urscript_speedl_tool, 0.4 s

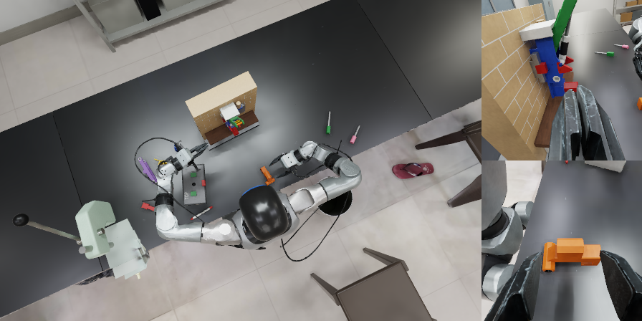R 130 1119 206, -76 50 -42, -49 -3 87, 50. L -135 977 273, 81 5 58, 57 18 -80, 0. Camera 1189, -1 98 22, 100 1 0

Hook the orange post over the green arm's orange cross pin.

speedl(in_tool([-0.010, 0.001, 0.030, -0.01, 0.00, 0.00]), a=5) # right
rq_move(98) # right
speedl(in_tool([0.001, -0.002, 0.001, 0.01, 0.00, 0.01]), a=5) # left
rq_move(255) # left
